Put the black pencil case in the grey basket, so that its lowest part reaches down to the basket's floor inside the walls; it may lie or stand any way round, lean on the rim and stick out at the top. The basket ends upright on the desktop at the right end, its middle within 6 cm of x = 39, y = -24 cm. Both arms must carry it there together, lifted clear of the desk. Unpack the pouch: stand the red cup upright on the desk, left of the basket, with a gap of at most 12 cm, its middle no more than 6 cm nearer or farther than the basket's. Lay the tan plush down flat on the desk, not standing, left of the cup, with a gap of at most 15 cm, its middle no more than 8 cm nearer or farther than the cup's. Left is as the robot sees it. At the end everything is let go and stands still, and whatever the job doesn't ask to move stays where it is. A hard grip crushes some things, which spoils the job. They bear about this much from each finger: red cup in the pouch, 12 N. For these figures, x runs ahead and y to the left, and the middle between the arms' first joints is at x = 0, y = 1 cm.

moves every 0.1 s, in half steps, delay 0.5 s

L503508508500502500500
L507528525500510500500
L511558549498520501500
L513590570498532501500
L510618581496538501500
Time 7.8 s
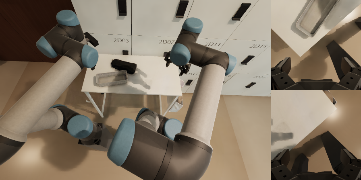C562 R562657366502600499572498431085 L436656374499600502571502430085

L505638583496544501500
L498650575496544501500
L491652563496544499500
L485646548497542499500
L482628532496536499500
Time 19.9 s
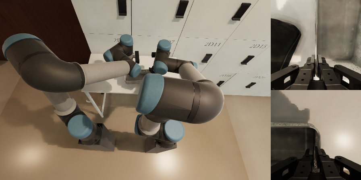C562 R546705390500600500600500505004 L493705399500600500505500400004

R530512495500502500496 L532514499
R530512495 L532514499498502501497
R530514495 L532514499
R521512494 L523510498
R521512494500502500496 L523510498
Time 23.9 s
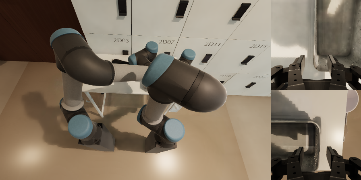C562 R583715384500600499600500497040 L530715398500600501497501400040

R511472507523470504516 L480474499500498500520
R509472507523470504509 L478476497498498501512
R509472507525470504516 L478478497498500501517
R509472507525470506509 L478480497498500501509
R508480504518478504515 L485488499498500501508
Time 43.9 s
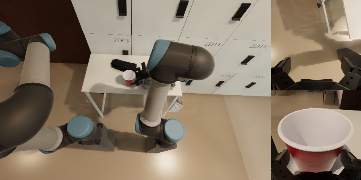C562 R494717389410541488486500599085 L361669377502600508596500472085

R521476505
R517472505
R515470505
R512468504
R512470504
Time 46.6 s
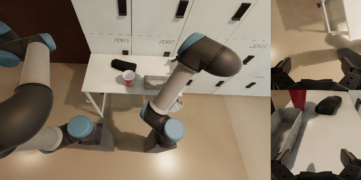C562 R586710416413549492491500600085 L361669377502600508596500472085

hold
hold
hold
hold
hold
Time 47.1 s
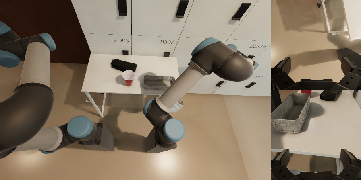C562 R615712412413549492491500600085 L361669377502600508596500472085

R509526488499502498500
R532586459
R553660417501504496500
R560710378501502496500
R546716362500504494500
R526688372
R508624410
R501558457
R500514487
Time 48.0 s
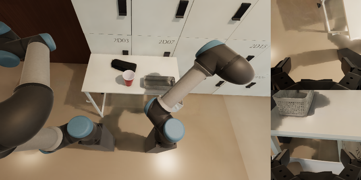C562 R622731403414551493492500600085 L361669377502600508596500472085

hold
hold
hold
hold
R489502500
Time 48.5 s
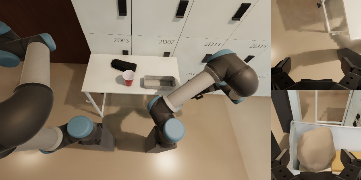C562 R626762382415553494494500600085 L361669377502600508596500472085

R481502500502498499500
R472504499502496499500
R470502500
R468502501499496498500
R468502501499496498500
R469502503499494498500
R467502501
R469500503500496500500
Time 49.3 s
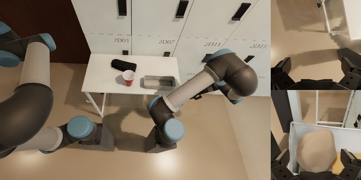C562 R623763381415552494492500600085 L361669377502600508596500472085

R471502502500496500500
R473504501
R475510501
R479514501502498499500
R486520503
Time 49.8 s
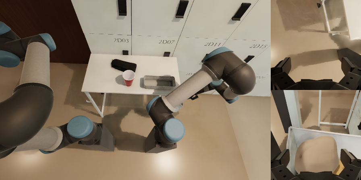C562 R615764381416553491489500599085 L361669377502600508596500472085

R490524502
R492522501
R492520501
R492520501
R494520500
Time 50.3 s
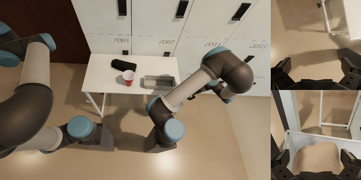C562 R610766381416553489487500599085 L361669377502600508596500472085

R496512499
R496506501
R499500503498500501493
R503498503498500501493
R505496502500500500482
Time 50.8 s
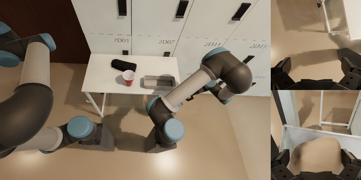C562 R609771381416553489487499599085 L361669377502600508596500472085

R505498502500500500488
R505496502500500500470
R507496502499500498475
R509494501499500498460
R511492502500500500460
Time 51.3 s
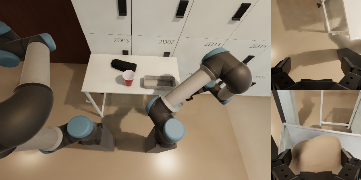C562 R609772381416553489487500599078 L361669377502600508596500472085

R510482503500500500460
R507476502
R503468503
R503466503
R503464501
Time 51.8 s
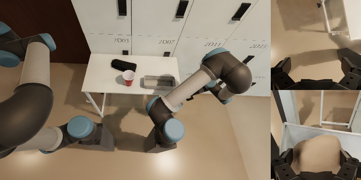C562 R610772381416553489487500599072 L361669377502600508596500472085

R503464501
R503464501
R503472501
R503472501
R504470501
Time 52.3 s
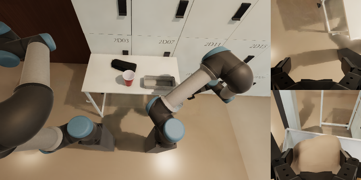C562 R611766381416553489487500599073 L361669377502600508596500472085

R507464502
R506470500
R509472501
R511472500
R511470502
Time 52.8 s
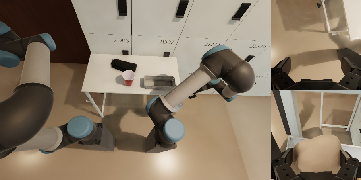C562 R611760381416553489487500599073 L361669377502600508596500472085

R511470500
R509480501
R507488502
R503494503
R503496501
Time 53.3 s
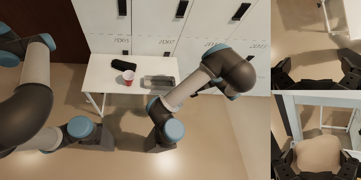C562 R613754381416553488487500599073 L361669377502600508596500472085

R503496501
R503496501
hold
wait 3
R506490504502498495490
R518462519507494485490
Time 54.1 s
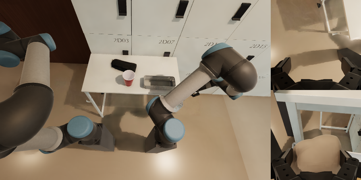C562 R614751381416553489487500599072 L361669377502600508596500472085

R534420535513488470490
R544376552519482457490
R546338562523478445490
R540306569528476437490
R528282564529476434490
R512274555532478435490
R495280544529482440490
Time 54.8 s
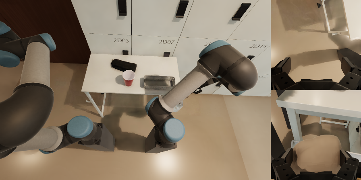C562 R618742385423563488482497598072 L361669377502600508596500472085

R484302531528484449490
R481342518522488460490
R486400507515492476490
R492456503507498489490
R496490501
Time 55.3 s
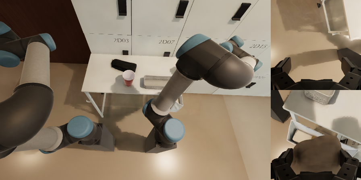C562 R625696399465593495461490592072 L361669377502600508596500472085

hold
hold
hold
R495504504
R482508515497500499490
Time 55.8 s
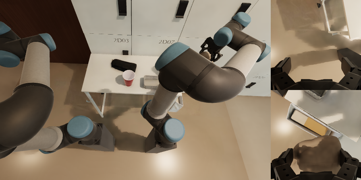C562 R622669402487599507452488587072 L361669377502600508596500472085

R462514529494498496490
R437520542492496495490
R415526554489496493490
R393530562488496491490
R371536568487494488490
R351540569488494485490
R331542568489494483490
R312544562491494480490
